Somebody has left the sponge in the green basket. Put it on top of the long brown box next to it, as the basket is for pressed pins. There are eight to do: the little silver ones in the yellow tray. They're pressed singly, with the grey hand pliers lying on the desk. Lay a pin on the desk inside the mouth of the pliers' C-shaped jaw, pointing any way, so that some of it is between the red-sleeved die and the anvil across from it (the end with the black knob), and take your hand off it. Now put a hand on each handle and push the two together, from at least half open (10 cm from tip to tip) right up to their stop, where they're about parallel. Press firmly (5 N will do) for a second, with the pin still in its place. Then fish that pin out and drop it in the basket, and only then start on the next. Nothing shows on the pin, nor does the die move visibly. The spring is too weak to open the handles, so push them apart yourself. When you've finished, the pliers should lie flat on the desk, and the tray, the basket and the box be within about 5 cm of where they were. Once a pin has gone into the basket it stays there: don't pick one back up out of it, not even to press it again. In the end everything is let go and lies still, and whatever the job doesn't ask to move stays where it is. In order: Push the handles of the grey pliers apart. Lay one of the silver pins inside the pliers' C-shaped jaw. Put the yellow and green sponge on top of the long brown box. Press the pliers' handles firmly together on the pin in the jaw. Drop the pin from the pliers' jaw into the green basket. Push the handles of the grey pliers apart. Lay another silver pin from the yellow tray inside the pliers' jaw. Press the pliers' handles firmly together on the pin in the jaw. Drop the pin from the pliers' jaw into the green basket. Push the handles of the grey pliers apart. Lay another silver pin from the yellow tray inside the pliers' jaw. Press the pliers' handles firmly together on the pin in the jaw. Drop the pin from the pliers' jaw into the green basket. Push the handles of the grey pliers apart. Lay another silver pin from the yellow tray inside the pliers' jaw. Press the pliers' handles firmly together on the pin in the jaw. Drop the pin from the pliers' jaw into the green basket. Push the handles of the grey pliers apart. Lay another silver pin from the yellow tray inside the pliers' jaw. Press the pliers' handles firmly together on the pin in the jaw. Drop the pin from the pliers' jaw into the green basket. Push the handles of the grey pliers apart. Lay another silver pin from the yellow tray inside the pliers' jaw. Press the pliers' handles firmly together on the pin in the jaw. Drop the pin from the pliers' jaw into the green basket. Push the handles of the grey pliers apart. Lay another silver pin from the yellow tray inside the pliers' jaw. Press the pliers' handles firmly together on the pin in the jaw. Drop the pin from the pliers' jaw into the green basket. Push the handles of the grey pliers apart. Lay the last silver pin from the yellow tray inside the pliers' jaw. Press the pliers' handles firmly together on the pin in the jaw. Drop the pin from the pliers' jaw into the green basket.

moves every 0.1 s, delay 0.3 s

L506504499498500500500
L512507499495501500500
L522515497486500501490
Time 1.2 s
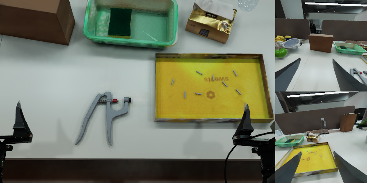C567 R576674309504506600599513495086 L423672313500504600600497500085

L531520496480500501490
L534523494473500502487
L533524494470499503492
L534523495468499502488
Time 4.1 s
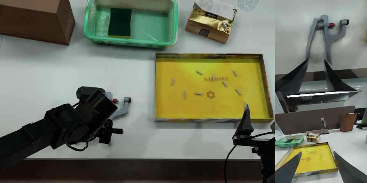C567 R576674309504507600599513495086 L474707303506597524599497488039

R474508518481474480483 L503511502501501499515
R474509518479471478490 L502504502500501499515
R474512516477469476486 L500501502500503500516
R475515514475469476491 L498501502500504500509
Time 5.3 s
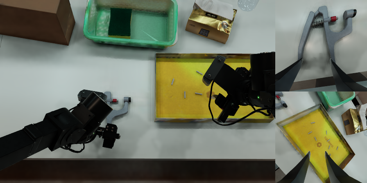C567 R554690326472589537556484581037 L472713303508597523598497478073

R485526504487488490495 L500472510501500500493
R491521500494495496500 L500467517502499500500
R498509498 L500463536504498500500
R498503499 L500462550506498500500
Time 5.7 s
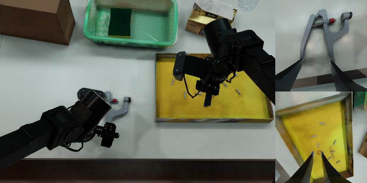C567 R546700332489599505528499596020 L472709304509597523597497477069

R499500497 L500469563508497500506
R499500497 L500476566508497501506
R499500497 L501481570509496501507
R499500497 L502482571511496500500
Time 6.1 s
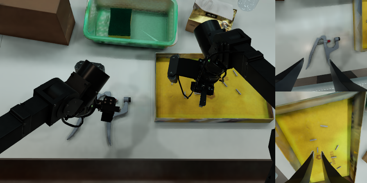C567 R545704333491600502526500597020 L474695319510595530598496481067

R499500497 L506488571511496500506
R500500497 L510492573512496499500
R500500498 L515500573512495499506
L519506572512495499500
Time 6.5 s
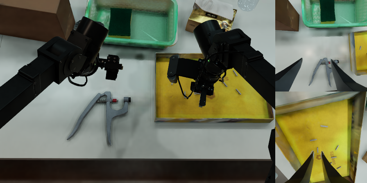C567 R544704333491600502525500597020 L475688345508591541599498486075

L522513568510496499505
L523517564508496499500
L517514547506497499500
L510510531504498500500
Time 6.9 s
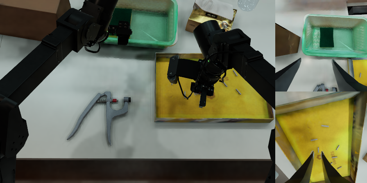C567 R544704332491600501525501597020 L481690372506585553600498492082

L503502515
L500498507
L498498503
L499498504
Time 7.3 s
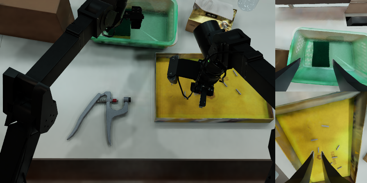C567 R544704332491600501525501597020 L488696388506582558600498493084

L499498503
L498498503
L499499503
L499499502
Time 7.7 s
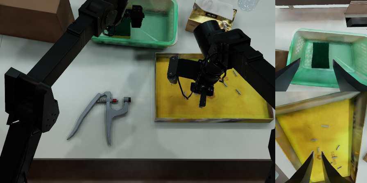C567 R544704332491600501525501597020 L488696388506581558600498494084

hold
hold
hold
hold
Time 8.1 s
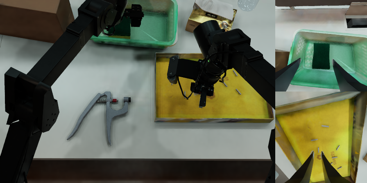C567 R544704332491600501525501597020 L488696389505581558600498494084

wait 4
R500508500500499500493 L504507503497501500500
R501516501500499500493 L508515506495501500500
R500521502 L509530506494501500500
R500521503 L507542504494501500500
R499513504 L505538504495501499500
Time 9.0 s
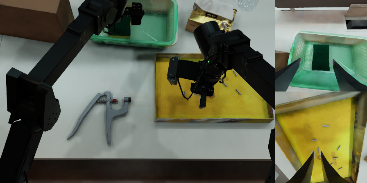C567 R544706332491600500525502597015 L489696391505581559600497494084

R499505504 L504528505497501499500
R499501503502500500487 L502513503
R499501504502500500487 L501505500
R500502505 L502502499
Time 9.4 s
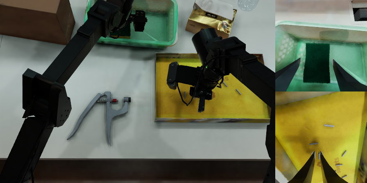C567 R545712331491600500524502597013 L491709393505584554600498494084

R500501505 L502501499
R500501505 L502501499
R500501504 L502501499
R501501502 L502501499499500500471
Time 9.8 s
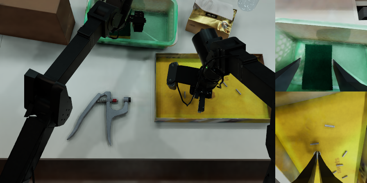C567 R545711331490600500524503597003 L490711394505584553600498494084

L501501499499500500471
L500502498499500500482
L500502499
hold
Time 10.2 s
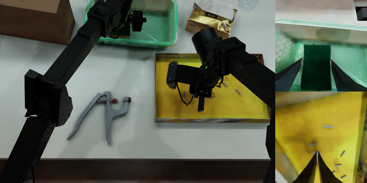C567 R544711332490600501524501597003 L491711394506584553600497494067

hold
hold
R500494500500502500499
R501486500500504500499
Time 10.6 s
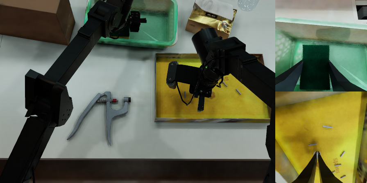C567 R544711332490600501524501597003 L491712393506585553600497494058

R496470500499513500499 L500493499
R491455497498521501499 L499485498502500499500
R475461493498529502499 L498469496503500499500
R463475490497535502499 L499453497504500498500
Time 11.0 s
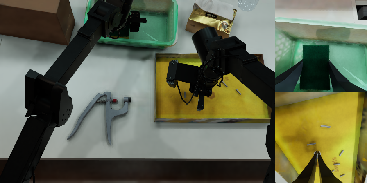C567 R545710333491600503528500596003 L491711393506585552600497494058

R453491489496537502499 L498443495506500498500
R451498491496537502499 L496443492506500498500
R451501492496537501499 L495439490507501498500
R451500493497537501499 L494434489508502499500
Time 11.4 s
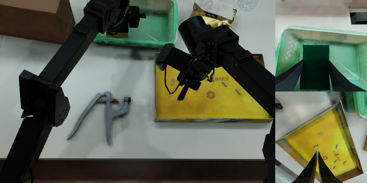C567 R534699334491599507558499582003 L490701392507584554600496494058

R450500493497536501499 L488432487507502499500
R449501492497534501499 L484431487507503500500
R451504492497530501499 L466444492505504502500
R453506492497526500499 L450457496502505504500
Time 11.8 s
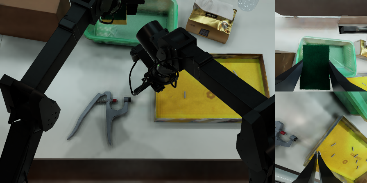C567 R513700333494599510586501550003 L489679388510579560599493492058

R468509494497516500499 L435478503499504505500
R483511494497508499499 L432493506497505506500
R496504495498503499499 L434500507498506505500
R501498497 L435501508499506503500
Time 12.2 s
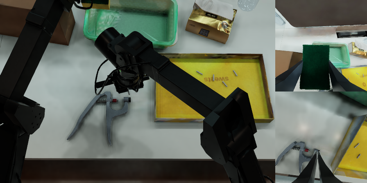C567 R493704333495599511598503520003 L476659386512576564599495487058

R502495497 L439498509502505502500
R502495497 L442496509504505501500
R502495497 L459496507504504501500
R502495497 L475495506503504500500
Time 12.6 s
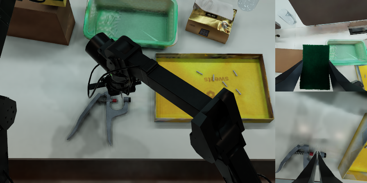C567 R490707332496599510599502516003 L449661389510580559599499484058

R502495497 L493494503503503500500
R501496498 L499496502502502500500
R500496499 L500498501
R499497500 L500496502
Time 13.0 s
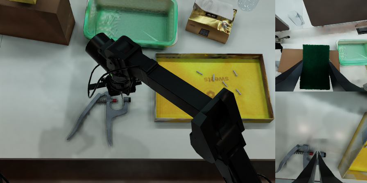C567 R491707332497600509599502515003 L433660391511579561598500482058

L500496502
L500496501
hold
hold
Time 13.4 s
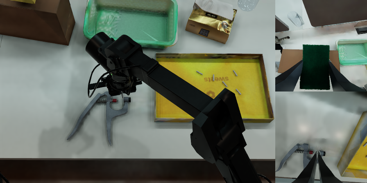C567 R491706331497600509599502515003 L433660391512578561598500481058

R498507500 L500503500498500500500
R496514501 L500507498495500500500
R496519501 L500517495492500501500
R497523501 L499526493489500501500
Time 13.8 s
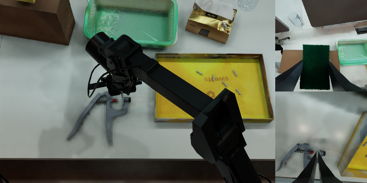C567 R491706331497600509599502515003 L433660391512578562598500481058

R499517501 L499524496493500501500
R499510501 L499521497496500500500
R499506500500501500514 L499510499499500500528
R500505500499501499507 L499498501501500500528
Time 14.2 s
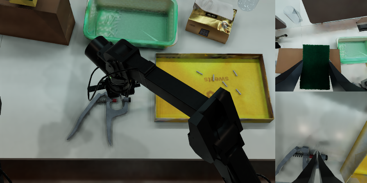C567 R490710332496599509599502515003 L433665390512583555598499481058

R500505500 L500499500500500500517
R501504500
L500502498
L500501498
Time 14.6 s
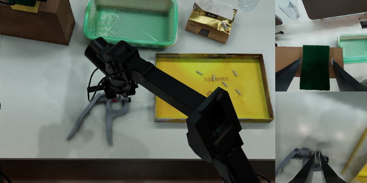C567 R489712332496600509599502515009 L433668390512584554598499480083

hold
R500494501
R500488501
R500481502 L498493493
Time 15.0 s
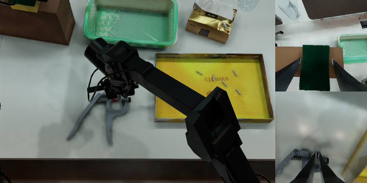C567 R489712332497600509599502515008 L433669389512584553598499480085

R501477501 L497486487
R501481492504491505505 L493479467501503500495
R501487482508483509505 L489477450502505499495
R496489478514473516508 L487484440504511498485
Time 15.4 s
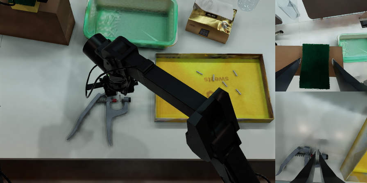C567 R489707332497600509599502515008 L433668388512584553598498480085

R489489480519466521505 L488492439506516498487
R488492482520463523507 L497508440506522497481
R487494484521462523505 L505517443507525497487
R488494483522461523507 L516526450508527496481
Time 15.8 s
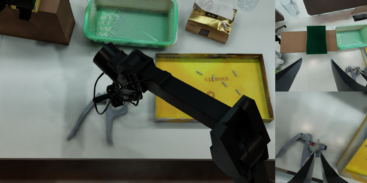C567 R491704324484598515593510536015 L429661368518583552596497472073

R489494483522461524505 L522531456508529495487
R489493481522461524508 L528536461508529495482
R489492479522461524505 L530539462508528495488
R489493478521463523508 L531540463508526495483
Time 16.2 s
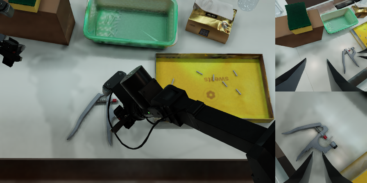C567 R490705315451585519563519575024 L431669345537579549584494445049

R490494478520465521506 L531540463508526495489
R492498483514477515500 L532540462508525496483
R494505487508488509500 L533541461507524495488
R496503494504495504500 L532541462506520495486
